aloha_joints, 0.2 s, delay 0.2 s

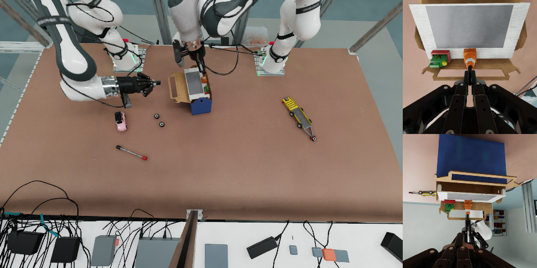R joints 2 2 11 -133 70 98 45, 375 -182 304, -37 86 -35, -92 -39 1, 0. L joints -68 15 7 -98 3 99 16, 278 34 277, -5 24 -97, -98 -19 0, 7. Camera 839 28 932, -32 0 -95, -2 100 1
[-1.181, 0.256, 0.117, -1.711, 0.055, 1.722, 0.278, 0.08, 0.033, 0.032, 0.198, -2.313, 1.214, 1.706, 0.787, 0.00]

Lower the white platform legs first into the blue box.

[-1.184, 0.236, 0.118, -1.748, 0.058, 1.735, 0.272, 0.00, 0.033, 0.032, 0.198, -2.313, 1.214, 1.706, 0.787, 0.00]
